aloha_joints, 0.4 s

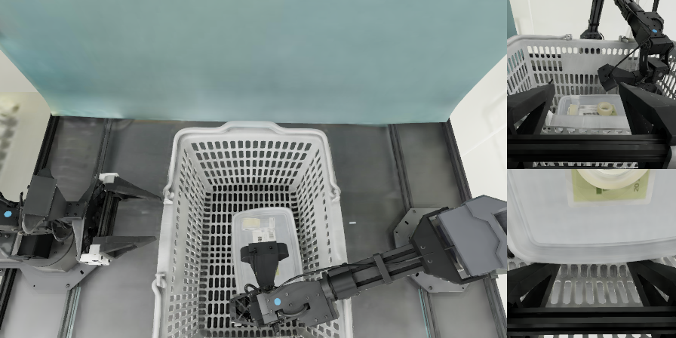R joints 17 25 -4 1 70 102, -141 -37 74, 0 -3 -100, 10 -99 3, 63. L joints 0 -54 68 -2 -14 0, 0 180 296, 1 -100 -1, -100 -1 3, 64. Camera -142 8 840, 40 -2 -92, 0 -100 2
[0.005, -0.950, 1.191, -0.042, -0.237, 0.006, 1.00, 0.298, 0.432, -0.062, 0.011, 1.227, 1.775, 0.99]

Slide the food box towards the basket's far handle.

[0.005, -0.950, 1.191, -0.042, -0.237, 0.006, 1.00, 0.190, 0.432, -0.102, 0.006, 1.246, 1.751, 0.99]
